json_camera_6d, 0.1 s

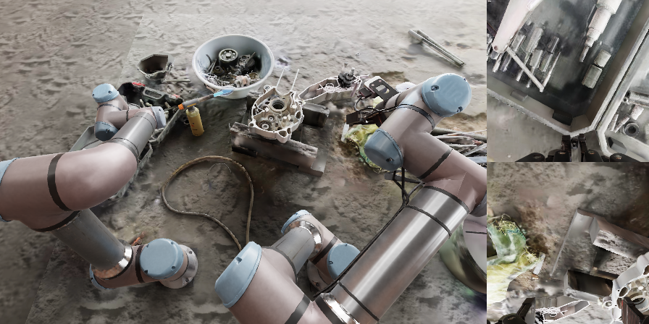R 364 -119 758, 0 0 100, -100 -1 0, 88. L -430 -86 1120, 13 48 87, -8 -87 49, 9. Camera 1028, -1 -49 -87
{"right": {"position": [0.364, -0.119, 0.758], "rotation": [-0.006, 1.000, 0.001, -1.000, -0.006, 0.004], "gripper": 0.088}, "left": {"position": [-0.430, -0.086, 1.120], "rotation": [-0.988, 0.134, 0.072, -0.082, -0.869, 0.488], "gripper": 0.009}}

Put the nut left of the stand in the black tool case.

{"right": {"position": [0.364, -0.119, 0.758], "rotation": [-0.006, 1.000, 0.001, -1.000, -0.006, 0.004], "gripper": 0.088}, "left": {"position": [-0.471, -0.085, 1.095], "rotation": [-0.982, -0.031, 0.185, 0.119, -0.866, 0.486], "gripper": 0.000}}
